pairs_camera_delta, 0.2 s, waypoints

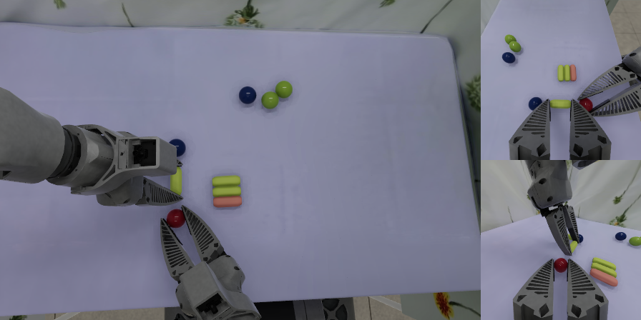R -112 106 583, -49 -59 64, 84 -52 15, 33. L -117 37 587, 33 18 93, 5 98 -21, 51. Camera 622, 5 -21 -98

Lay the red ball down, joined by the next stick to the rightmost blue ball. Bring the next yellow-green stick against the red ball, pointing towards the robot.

R: position x=-1 y=-1 z=-2 rotation rx=-0.1 ry=-0.1 rz=-0.2 grip=-7 | L: position x=-1 y=+1 z=+12 grip=-11
